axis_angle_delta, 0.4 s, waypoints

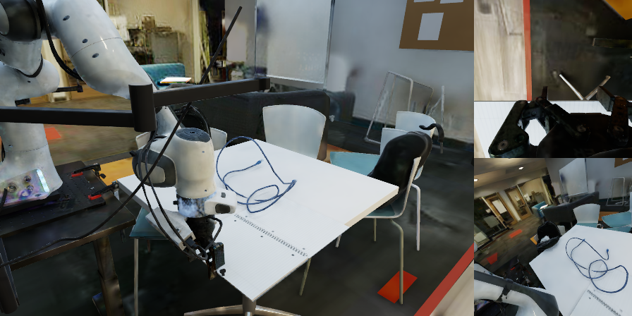R 232 -562 -1, 1 -1 -100, -4 100 -1, 79. Camera -108 -1094 534, 60 71 -37, 76 -65 -1

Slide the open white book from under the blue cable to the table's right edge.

position: 2.1 -0.3 -0.6; rotation: 0.19 0.24 -0.95 2.0; gripper: 7.9
